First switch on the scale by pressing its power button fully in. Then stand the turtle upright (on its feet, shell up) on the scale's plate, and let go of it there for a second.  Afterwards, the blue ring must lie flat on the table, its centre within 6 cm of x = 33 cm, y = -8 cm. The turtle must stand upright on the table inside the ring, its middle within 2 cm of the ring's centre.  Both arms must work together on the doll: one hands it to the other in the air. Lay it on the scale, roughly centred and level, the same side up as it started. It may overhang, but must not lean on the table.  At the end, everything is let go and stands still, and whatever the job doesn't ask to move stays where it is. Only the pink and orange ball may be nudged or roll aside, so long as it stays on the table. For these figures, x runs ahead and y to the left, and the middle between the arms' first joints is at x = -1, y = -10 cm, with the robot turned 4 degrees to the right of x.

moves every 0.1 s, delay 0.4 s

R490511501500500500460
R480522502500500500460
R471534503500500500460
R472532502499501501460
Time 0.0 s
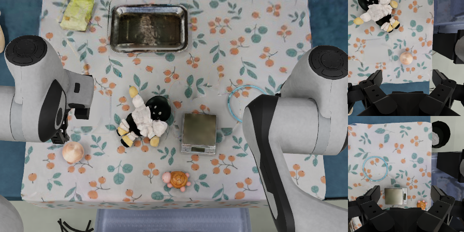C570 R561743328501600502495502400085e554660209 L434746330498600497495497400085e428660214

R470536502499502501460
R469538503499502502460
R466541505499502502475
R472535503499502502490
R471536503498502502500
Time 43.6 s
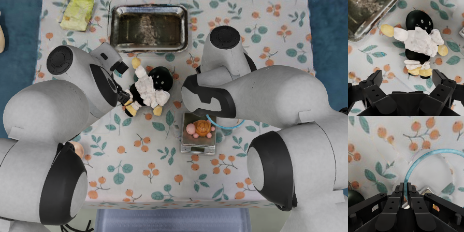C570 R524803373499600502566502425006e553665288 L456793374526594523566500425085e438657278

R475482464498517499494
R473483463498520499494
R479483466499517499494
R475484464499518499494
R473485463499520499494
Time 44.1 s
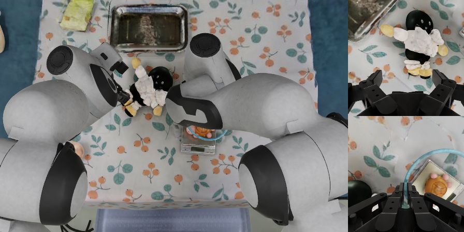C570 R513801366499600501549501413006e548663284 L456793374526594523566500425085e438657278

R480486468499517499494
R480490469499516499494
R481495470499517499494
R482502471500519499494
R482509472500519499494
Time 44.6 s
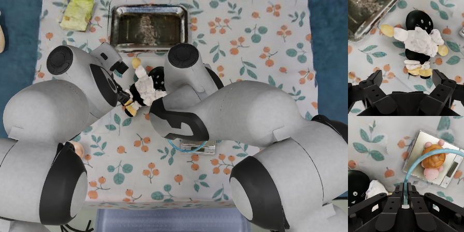C570 R502800360499600501530501405006e545662282 L456793374526594523566500425085e438657278

R485518476500518500494
R489523481500516499494
R494524486500514499494
R498520490500512499494
R500515493501509499494
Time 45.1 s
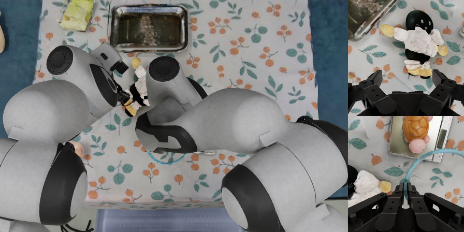C570 R490803351499600500506500400006e541662281 L456793374526594523566500425085e438657278

R501509495501506498494
R501505496501505498494
R500503497501504499494
R500502498501503499494
R500503499501503499494
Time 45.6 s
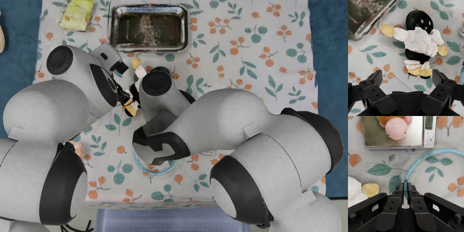C570 R486812346499600499490499401006e537666286 L456793374526594523566500425085e438657278

R501504499501503499494
R501502499
hold
R502496500
R502494501
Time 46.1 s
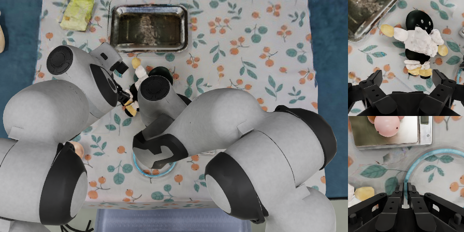C570 R485816345499600499485499401006e535668288 L456793374526594523566500425085e438657278

R502493501
R502493500
R503494499
R503494498
R503494498
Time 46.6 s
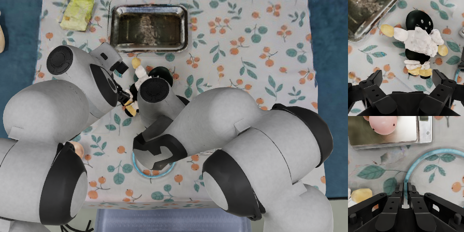C570 R485818345499600499484499401006e534669289 L456793374526594523566500425085e438657278

R503494498
R503495498
R504496497
R504498496
R503500496
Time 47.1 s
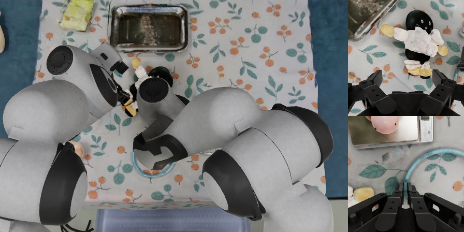C570 R485817346499600500484500401006e535668289 L456793374526594523566500425085e438657278

R502501497
R501501498
hold
hold
hold
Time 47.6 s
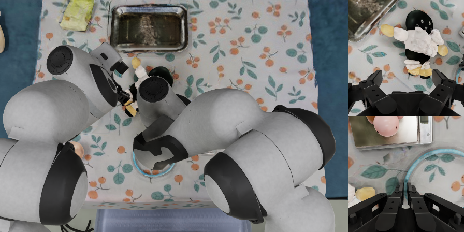C570 R485816346500600500484500401006e535668288 L456793374526594523566500425085e438657278

hold
R498502502
R497505504
R497506504
R497508504
R496508503
R496509503
R496509503
R496509503
R496509503500500501516
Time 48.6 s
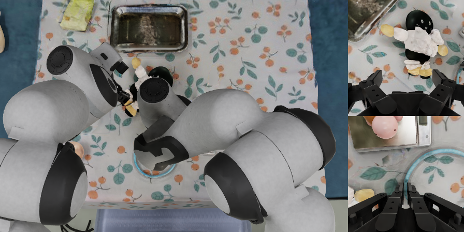C570 R486816345500600500484500401006e535667288 L456793374526594523566500425085e438657278

R496509503500500501516
R495509503500500501516
R495508503
R495506504
R496504505
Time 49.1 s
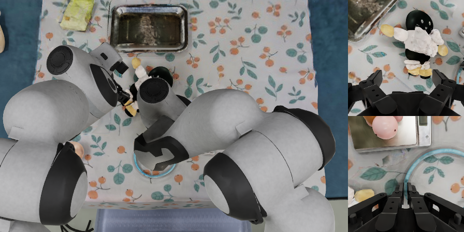C570 R486816345500600500484500401012e535668288 L456793374526594523566500425085e438657278

R497501504
R499499502
hold
hold
hold
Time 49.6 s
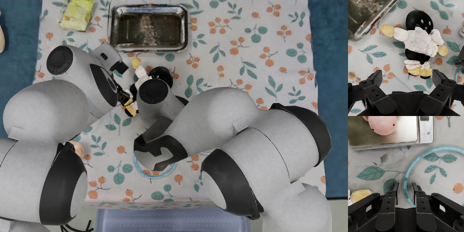C570 R485819345500600500484500401022e534669289 L456793374526594523566500425085e438657278

R503489499
R505478500
R512469500500499500500
R519462500
R531458498499497499540
R539458494498496499540
R545464490497496499540
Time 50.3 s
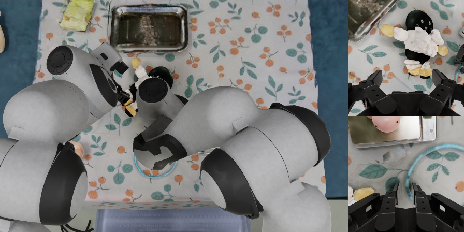C570 R484818347499600501484501401022e534669289 L456793374526594523566500425085e438657278

R546471488497496500533
R549480487497496500520
R548487487497496500507
R543491486497496500500
R537493487498497501500
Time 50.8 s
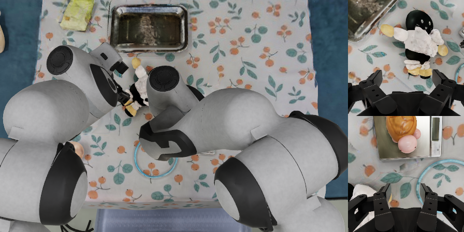C570 R493808351500600502486502401056e539664284 L456793374526594523566500425085e438657278

R531494488498497501500
R526494489
R522494490
R519493491
R517493491
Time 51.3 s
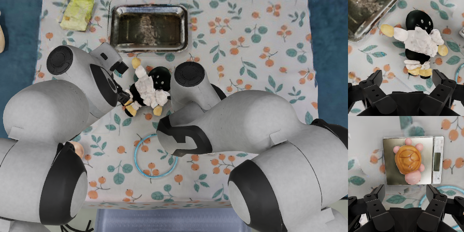C570 R508807352501600501490501401070e544661280 L456793374526594523566500425085e438657278

R516492491500498502500
R516492490
R516493490
R514492490
R511491490
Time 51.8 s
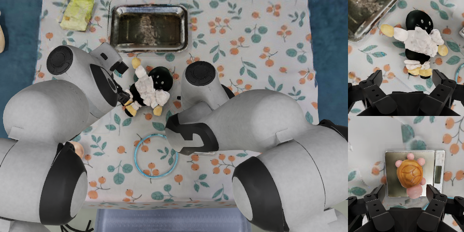C570 R514808352502600500491500400070e546661281 L456793374526594523566500425085e438657278

R508491490
R506490490
R506490490
R505491491
R504492493
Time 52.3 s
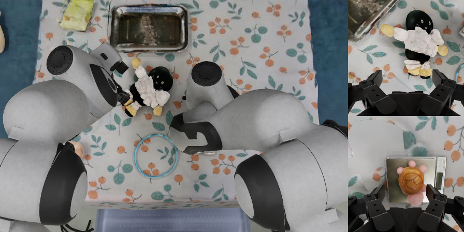C570 R517808352501600500491500400070e547661281 L456793374526594523566500425085e438657278

R501495496
R499498498
R498501500
R498503501
R498503502
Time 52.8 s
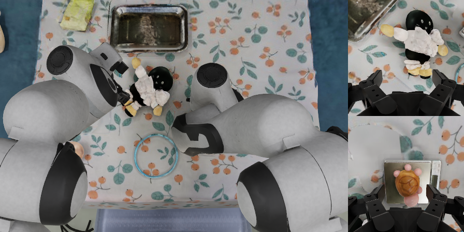C570 R519806350500600500492500400070e548659277 L456793374526594523566500425085e438657278

R499503502
R499503502
R499503502
R499503502
R499503502
R499503502
R499517501499498500500
R500532501499495500500
R500534502500496500500
R501532503500496499500
R502521504
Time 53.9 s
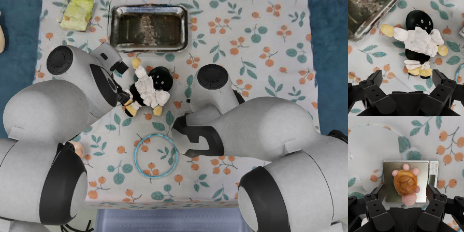C570 R519805349500600500492500400070e548659276 L456793374526594523566500425085e438657278

R501510506
R501502507
R501499506502499498500
R501499505502499498500
R501499504502499498500
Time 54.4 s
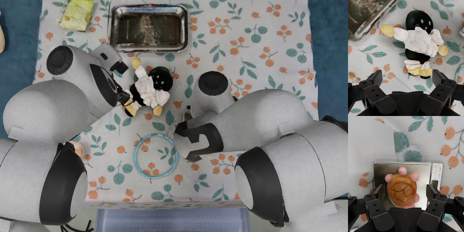C570 R518815347498600498495498400070e547663284 L456793374526594523566500425085e438657278

R501499503502499498460
R500499502501500499460
R499500501500501499460
R499500500500501500460
R500500499500501500460
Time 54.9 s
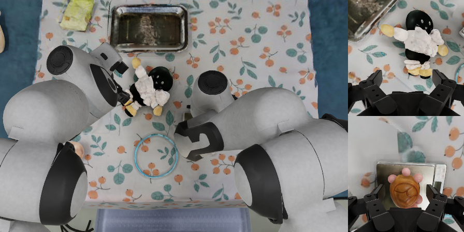C570 R519815349499600499497499400069e547663285 L456793374526594523566500425085e438657278

R500500499500500500460
R501500499500500500460
hold
hold
hold
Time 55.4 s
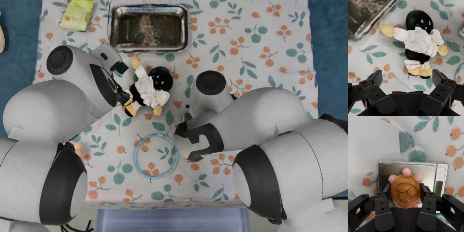C570 R518815349500600500496500400046e547663285 L456793374526594523566500425085e438657278

hold
R498492498
R495483496
R487480492500495500490
R479478488500490500490
R471480482499483500490
R467483477499477499490
R466486474499474499490
R466488473499472499490
R468490473499472498490
R470492474499472498490
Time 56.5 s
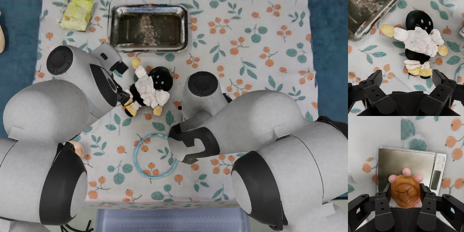C570 R513813348499600501503501400046e546662283 L456793374526594523566500425085e438657278

R471495475500472498490
R472498477500473498490
R481499482500479498490
R484503485499481499490
R487506488499483499490
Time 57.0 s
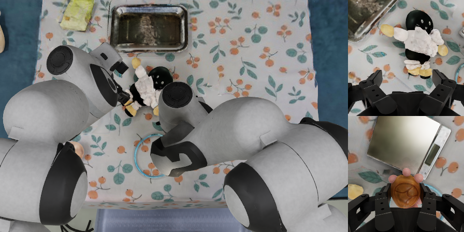C570 R496811340498600500536501407046e542662281 L456793374526594523566500425085e438657278

R488508489498484499490
R487509490498486499490
R489507493498489500490
R489507496499491500490
R490507499499493501490
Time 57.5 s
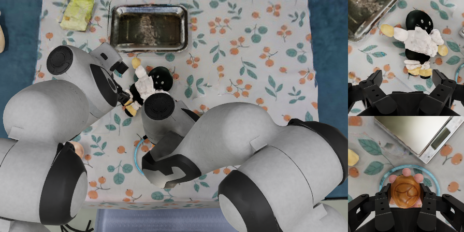C570 R488812334500600501557501418046e539662280 L456793374526594523566500425085e438657278

R490508500499494501490
R490509500499494501490
R490510500499494501490
R492508501500495501490
R494506503500496501490
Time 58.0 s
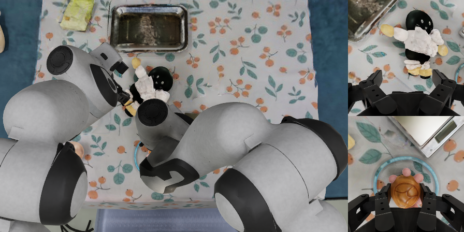C570 R486814331501600501565500424046e538663281 L456793374526594523566500425085e438657278

R496504504
R497502504
R497501504
R497501504
R497501503
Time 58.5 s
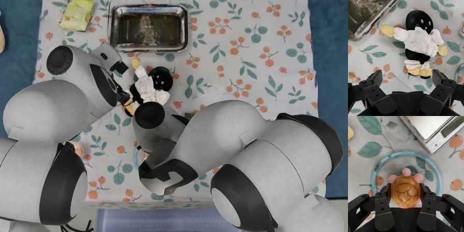C570 R484816330500600500568500427046e537664283 L456793374526594523566500425085e438657278

R498502502
R499502501
hold
hold
hold
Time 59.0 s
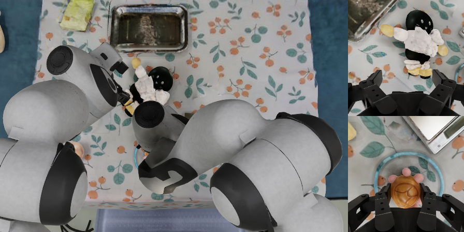C570 R483816331500600500568500427046e537665284 L456793374526594523566500425085e438657278

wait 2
R503501498
R505503497
R505505497
R505506496
R504506496
R503505496
R503503496
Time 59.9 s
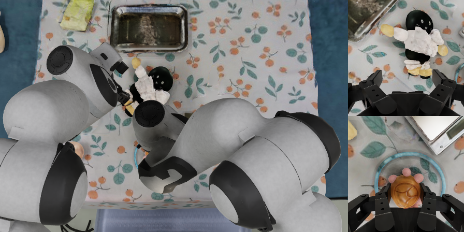C570 R483817331500600500569500428046e536665285 L456793374526594523566500425085e438657278

R502502496
R502501497500500500522
R502500497500500500522
R502500497500500500522
R502500497500500500515
